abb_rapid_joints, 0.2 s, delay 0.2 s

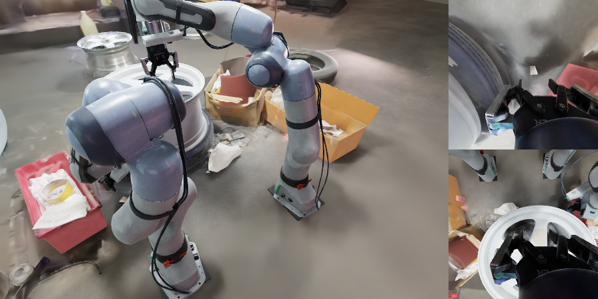R joints 44 18 -10 -61 9 70 37, 444 72 480, -20 -2 -98, 0 100 -2, 70. L joints 10 -20 2 -167 -1 154 -18, 356 375 123, 11 0 -99, -52 85 -6, 71. Camera -443 348 922, 63 -39 -67, -53 -85 0
T_ROB_R: MoveAbsJ [43.5,18.4,-9.8,-61.2,9.1,69.6,37.0], vmax, fine, tool0;
T_ROB_R: g_MoveTo 69.6;
T_ROB_L: MoveAbsJ [10.2,-20.1,2.4,-167.2,-0.9,154.3,-17.8], vmax, fine, tool0;
T_ROB_L: g_MoveTo 71.2;

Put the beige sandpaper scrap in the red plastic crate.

T_ROB_R: g_MoveTo 69.2;
T_ROB_L: MoveAbsJ [12.2,3.2,1.0,-159.9,0.0,164.1,-28.1], vmax, fine, tool0;
T_ROB_L: g_MoveTo 69.1;
